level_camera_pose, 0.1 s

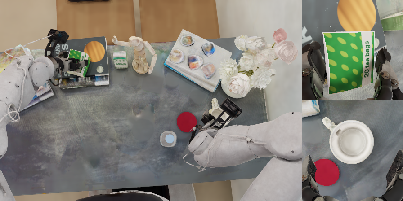R 269 1078 83, 37 82 44, 76 0 -64, 119. L -285 1073 321, 39 83 41, 92 -30 -26, 80. Camera 1183, 1 99 15, 100 -1 0
R567769271537582544576500436119 L429768330539583541592470474080

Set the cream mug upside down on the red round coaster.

R569773273537582544576500436120 L429768330539583541592470474072
